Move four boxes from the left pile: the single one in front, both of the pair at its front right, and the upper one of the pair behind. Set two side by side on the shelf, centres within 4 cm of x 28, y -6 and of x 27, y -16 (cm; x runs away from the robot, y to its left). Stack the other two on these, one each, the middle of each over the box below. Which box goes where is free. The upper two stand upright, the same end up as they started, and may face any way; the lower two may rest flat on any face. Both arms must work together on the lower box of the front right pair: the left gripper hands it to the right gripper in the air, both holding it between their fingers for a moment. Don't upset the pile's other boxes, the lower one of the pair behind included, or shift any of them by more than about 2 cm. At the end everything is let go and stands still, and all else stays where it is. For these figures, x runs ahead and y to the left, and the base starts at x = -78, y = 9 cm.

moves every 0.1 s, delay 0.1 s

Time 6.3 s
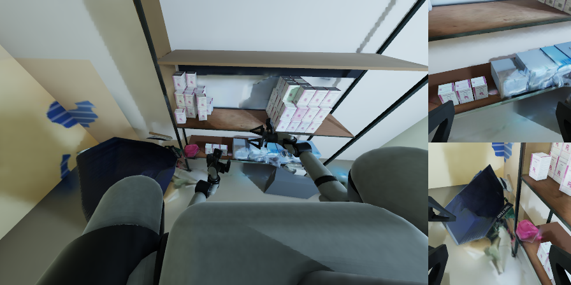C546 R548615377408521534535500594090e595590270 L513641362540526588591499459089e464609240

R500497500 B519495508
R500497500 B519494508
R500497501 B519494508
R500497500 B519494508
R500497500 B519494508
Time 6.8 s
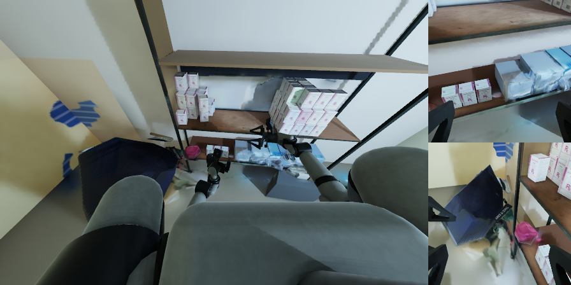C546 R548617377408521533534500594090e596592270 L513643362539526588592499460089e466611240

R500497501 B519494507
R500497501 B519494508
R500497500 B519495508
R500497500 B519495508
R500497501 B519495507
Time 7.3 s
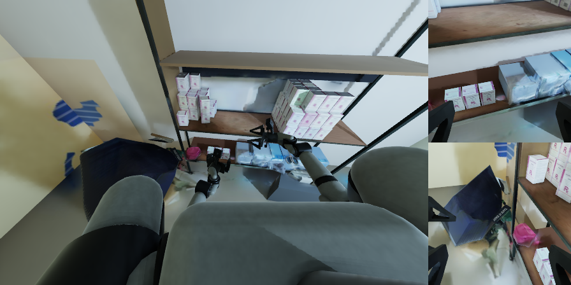C546 R554615379408521532533500594090e602590273 L519642363538526589592499461089e472609241

R500497501 B519494507
R500497500 B519494508
R500497500 B519494508
R500497500 B519494508
R500497500 B519494508
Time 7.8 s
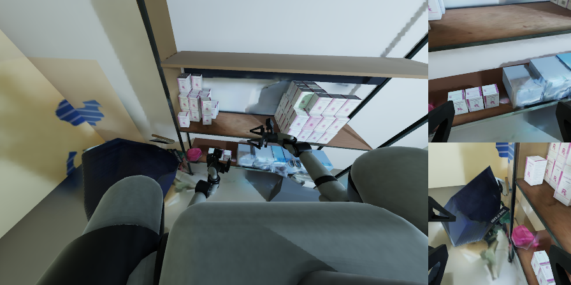C546 R546613377408521533534500594090e594589271 L511640362539526588592499460089e464608240

R500497500 B519494507
R500497501 B519494507
R501498501 B519495508
R500497501 B519495508
R500497501 B519495508
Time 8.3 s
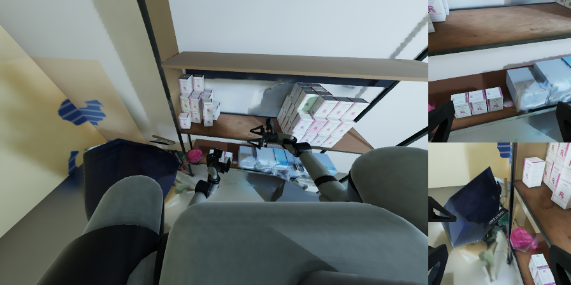C547 R550618376407521532532500595090e599593270 L515644360538526589592499461089e469612238

R500497501 B519494508
R500497501 B519494507
R500497501 B519494508
R500498501 B519494508
B519494508
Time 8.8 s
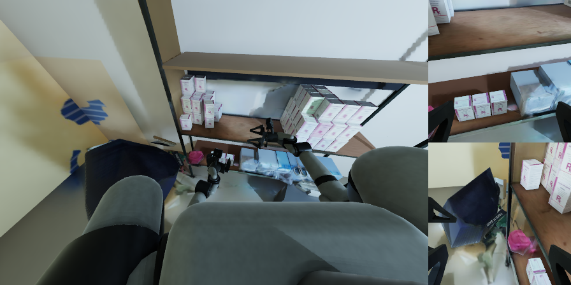C546 R548616378408521533534499594090e595592271 L513644362539526588591499459089e465611241

B518494508
B518494507
B518494507
B519495508
B519495508
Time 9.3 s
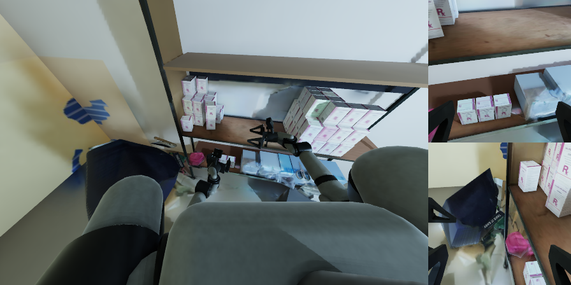C546 R549616376408521533533500594090e596592269 L514643360539526588592499460089e466611238

B519495508
B519494508
B519494507
B519494507
B519494508
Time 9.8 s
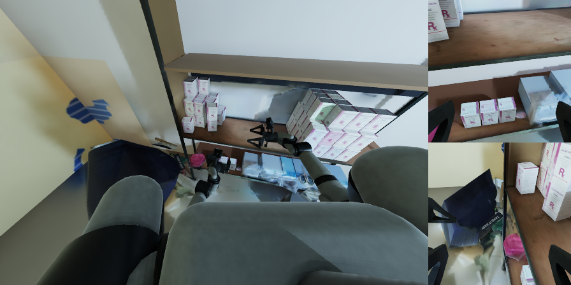C546 R546612378408521534534500594090e592588271 L511640362540526588591499459089e462607241

B519494508
B519494508
B519494508
B519494508
B519494508
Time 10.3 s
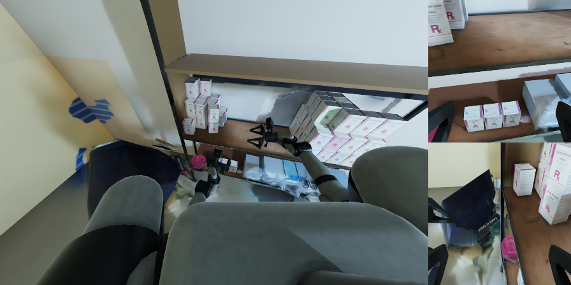C546 R546616375408521533534500594090e593592268 L511644359539526588591499459089e463611238

B519494508
B519494507
B519494507
B519494508
B518494508
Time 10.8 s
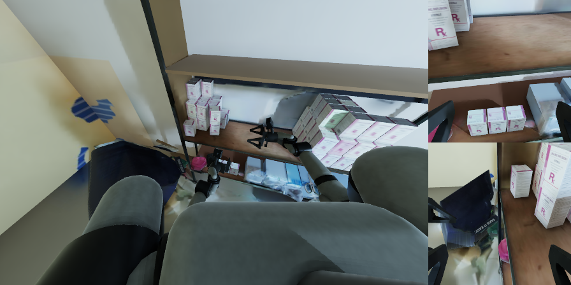C546 R550616376408521533534500594090e597591269 L515643360539526588591499460089e467611238

B518494508
B518495508
B519495507
B519494507
B519494508
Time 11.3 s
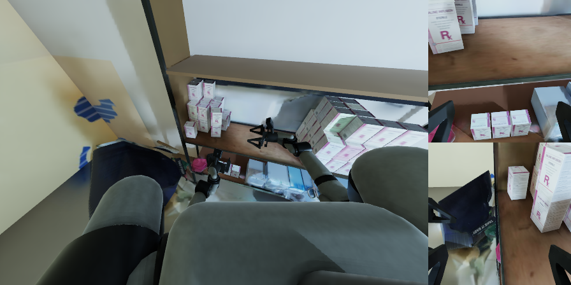C546 R551617375408521533534500594090e598592268 L516644360539526588591499459089e468612238

B519494508
B519494508
B519494508
B519494508
B519494508
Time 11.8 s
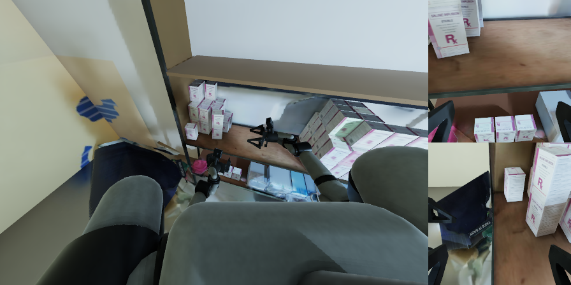C546 R551614377408521533533500594090e598590270 L516642361539526588592499460089e468609240

B519494508
B519494507
B519494507
B519494508
B518494508
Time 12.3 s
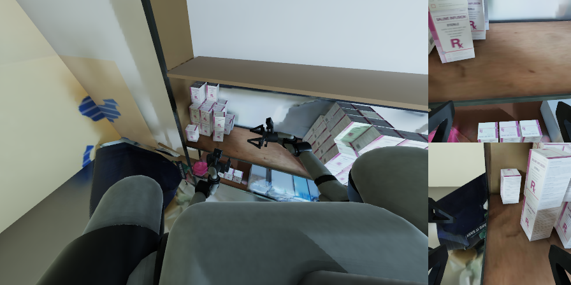C547 R549615376408521532533500594090e597591269 L514643360539526589592499460089e467610238

B518494508
B518494508
B519494507
B519494508
B519494508
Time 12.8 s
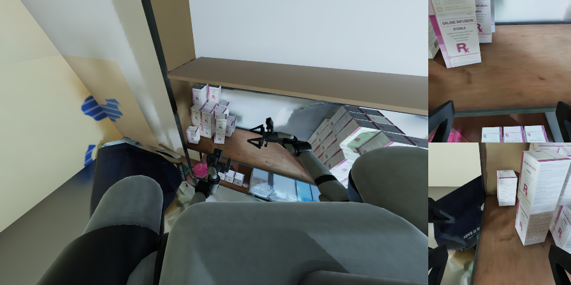C546 R550616378408521533533500594090e597592271 L515644362539526588591499460089e467611240

B519495508
B519495508
B519495507
B519495507
B519495508
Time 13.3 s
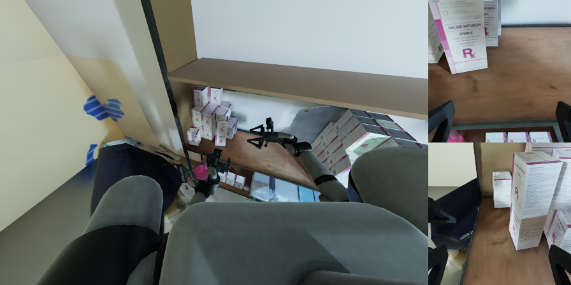C546 R546616381408521532533500594090e594592275 L511643366539526588592499460089e464611243

B519495508
B519495508
B519496508
B519496507
B519496507
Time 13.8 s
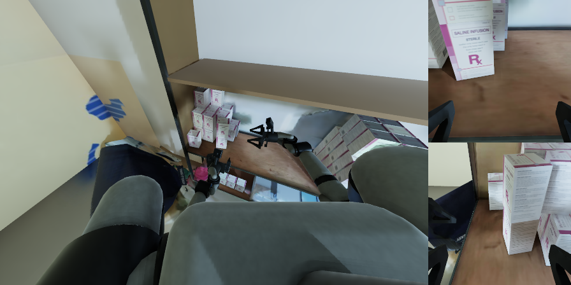C546 R547616374408521533534500594090e594592267 L512644358540526588591499459089e463611237

B519496508
B519496508
B519496508
B519496508
B519496508
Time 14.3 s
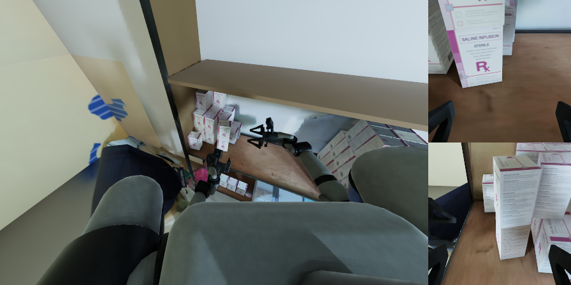C546 R549617376408521533533500594090e596593269 L513644360539526588591499460089e465612238

B520496507
B520496508
B520496508
B519496508
B519496508
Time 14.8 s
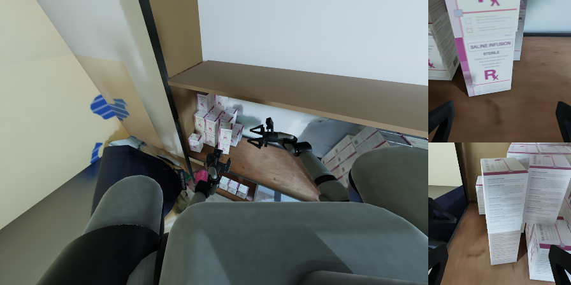C546 R548616378408521532533500594090e596592272 L513643362539526588592499460089e466611240

B519496507
B519495507
B519495508
B520495508
B515497506
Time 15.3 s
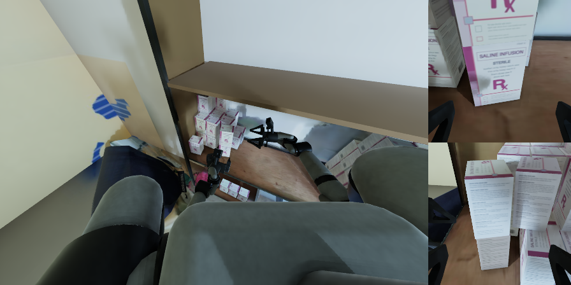C546 R549615376408521533533500594090e596591268 L513642360539526588591499460089e465610238

B510498503
B505500501
hold
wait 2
R490501496499504499500 L502505503500496500500
R480503492499507498500 L505510506500492500500
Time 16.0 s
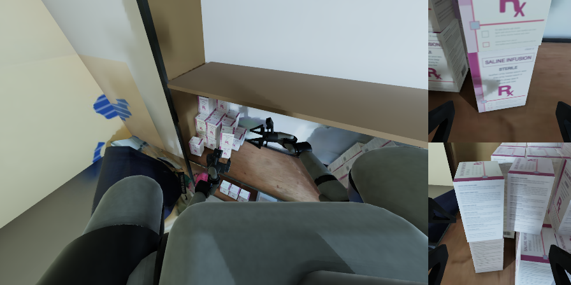C547 R549615378409521535536499593090e596593269 L514644362539526588592500460089e468611241

R469506488499510498500 L508515511500488500500
R468515486497512497500 L512514514501487499500
R477514489497508498500 L508509512501491499500
R480509499498504499500 L508505518501495499500e523500515
R483507509499504498500 L506504523501496500500e521499521
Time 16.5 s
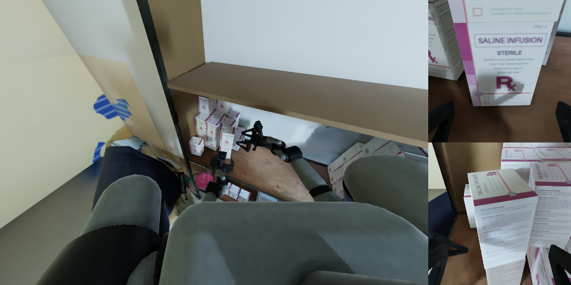C547 R534618374415524546548501588090e593597262 L519653368524527593597499475089e477612247

R485501507e492503506 L503503517501497500500e508499519
R489500507 L502500516
R497501506e496501503 L500501509e501499511
R493502506 L502504509499498499500e509499510
R494502503e497501502 L500500507e503499508
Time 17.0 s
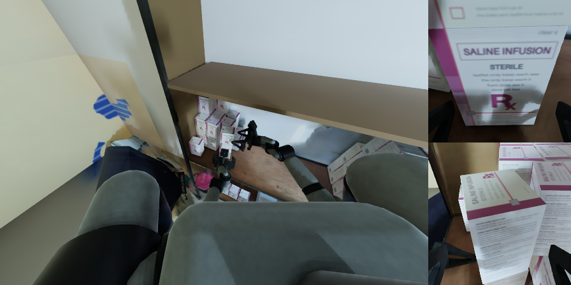C547 R529618376415524547549500587090e591598265 L520654373523526594597500476089e481611253

R493502505 L501501509
R494502507 L500501511
R492501507 L501503510
R493501506 L501500510
R495502506 L500499511
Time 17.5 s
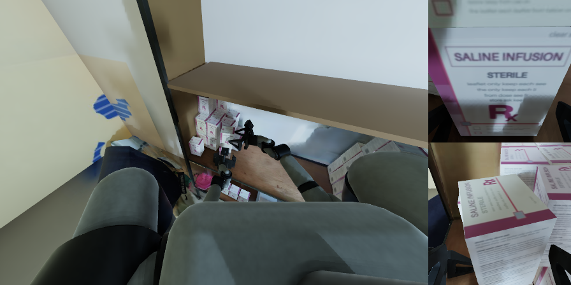C547 R525618377415524547548500587090e589598267 L521656377522527594597500477089e482610258

R495502505 L501500510
R494502505 L500501509
R496502505 L500499507
R498502504 L500498505
R500501503 L500498503
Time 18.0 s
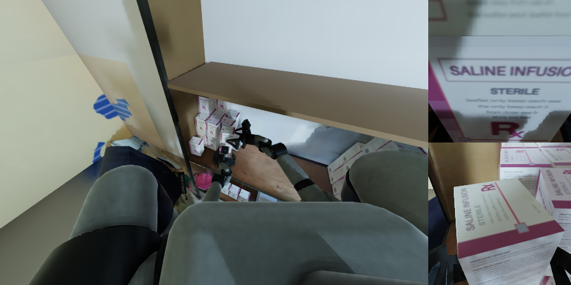C547 R523619379415524547549501587090e587598268 L521656380522527594597499478089e484609261

R501501502 L499499502
hold
hold
hold
R501501501
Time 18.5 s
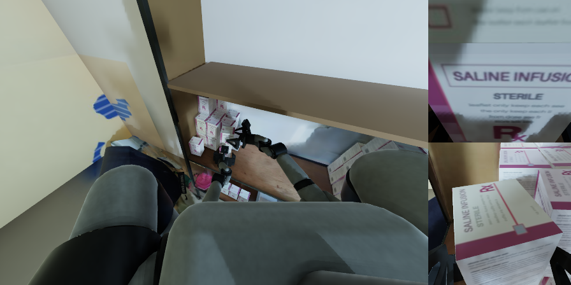C547 R523618379415524547549500587090e587598269 L521656380521526594598499478089e484609261

hold
hold
hold
R500501500500501500495 L500500500500500500495
R500501500500501500495 L501500500500500500495
R499501499500500500490 L500500500500500500490
